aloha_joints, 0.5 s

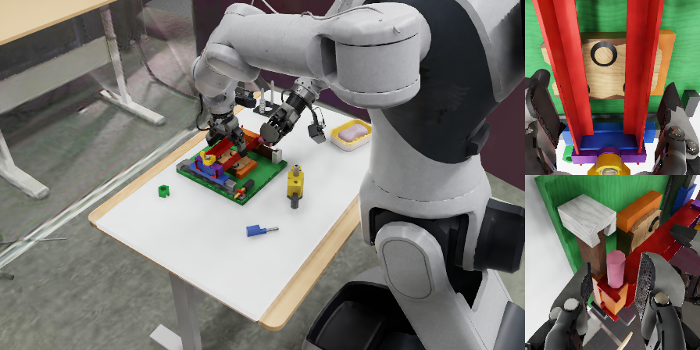R joints 5 -64 -69 -81 -107 29 -3, 400 -104 69, 22 72 -66, 1 68 73, 39. L joints 3 -99 49 -39 4 -38 -28, 465 -8 74, -1 -17 -99, -100 4 1, 86. Camera -219 846 883, 43 -64 -64, -83 -56 0
[0.049, -1.732, 0.854, -0.676, 0.064, -0.668, -0.494, 0.71, 0.087, -1.123, -1.197, -1.414, -1.866, 0.506, -0.055, 0.32]

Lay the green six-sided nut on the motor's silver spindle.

[-0.081, -1.663, 0.829, -0.854, 0.025, -0.623, -0.530, 0.72, 0.201, -1.033, -1.255, -1.531, -1.913, 0.517, -0.060, 0.33]
